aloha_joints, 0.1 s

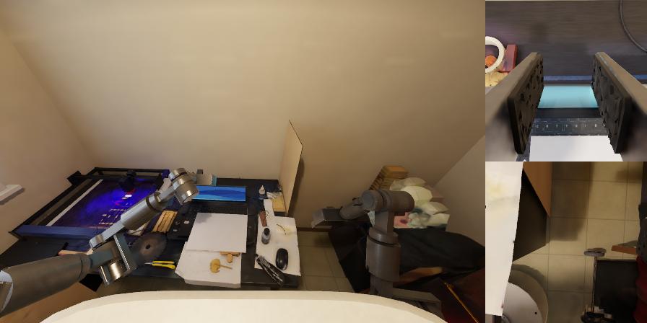R joints 126 -82 -86 -109 8 125 -1, 468 -366 181, 35 0 -94, -1 -100 0, 94. L joints -125 -87 145 -100 3 91 -52, 675 206 251, 67 -5 -74, -6 -100 1, 29. Torso joints 304. Base. Camera 57 0 828, 81 0 -58, 0 -100 0
[-2.189, -1.523, 2.527, -1.741, 0.045, 1.593, -0.915, 0.31, 2.206, -1.425, -1.494, -1.899, 0.144, 2.183, -0.023, 1.00, 0.304, 0.000, 0.000, 0.000]

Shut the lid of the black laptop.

[-2.075, -1.521, 2.541, -1.856, 0.140, 1.647, -0.909, 0.30, 2.206, -1.425, -1.494, -1.899, 0.144, 2.183, -0.023, 1.00, 0.304, 0.000, 0.000, 0.000]
